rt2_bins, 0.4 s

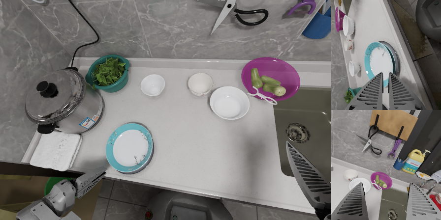R 455 -242 369, 92 -8 -37, 6 -93 35, 118. L 343 328 103, 64 -29 -71, -64 31 -70, 14. Camera 357 1 694, 39 20 -90, 16 -98 -15

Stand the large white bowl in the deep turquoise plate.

0 128 128 128 128 128 128 4 153 93 130 130 130 121 223
